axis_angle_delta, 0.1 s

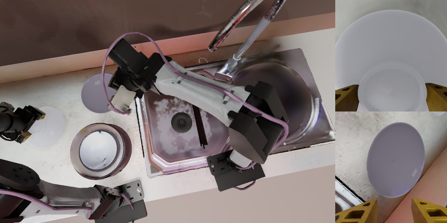R 348 99 139, 22 57 -79, 48 64 59, 34. L 337 450 61, 11 3 -99, 65 -75 5, 66. Camera 98 3 699, 22 -7 -97, -29 -96 0

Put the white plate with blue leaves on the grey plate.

right position: -1.3 0.5 0.5; rotation: 0.75 0.66 -0.11 13.2; gripper: 3.5
left position: 1.1 -1.8 4.6; rotation: -0.38 -0.92 0.06 16.5; gripper: 2.4
